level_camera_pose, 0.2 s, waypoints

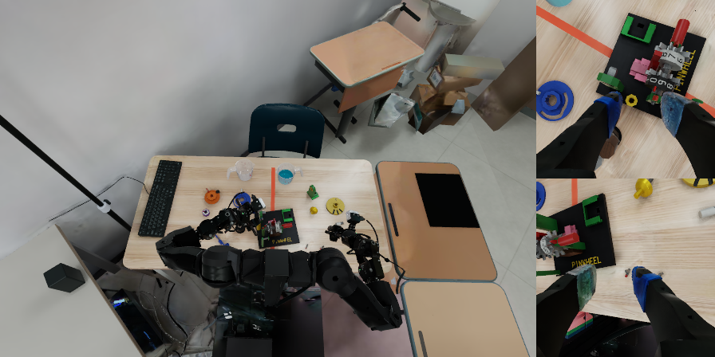R 277 1058 380, -32 75 58, 91 41 -3, 28. L -18 1066 439, 54 75 37, 49 7 -87, 32. Camera 1268, 2 87 50, 100 -2 0
R569765345468575558591541497028 L495767360554575537549507413032

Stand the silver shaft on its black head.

R569765345468575558591541497029 L490767358553571547561507421032
